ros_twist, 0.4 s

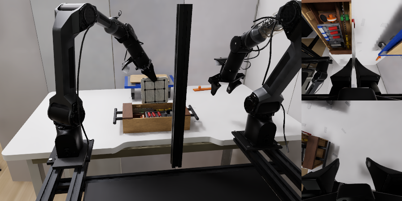R 230 -270 129, 33 9 -94, 26 -97 0, 75. L 282 13 178, 1 -52 -86, 100 -1 2, 6. Camera -617 126 475, 91 -10 -40, -11 -99 0

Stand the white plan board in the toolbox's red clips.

right_twist: {linear: {x: 0.000, y: 0.000, z: 0.000}, angular: {x: 0.00, y: 0.00, z: 0.00}}
right_gripper: {position: 0.076}
left_twist: {linear: {x: 0.005, y: 0.001, z: -0.034}, angular: {x: 0.00, y: 0.00, z: 0.00}}
left_gripper: {position: 0.000}
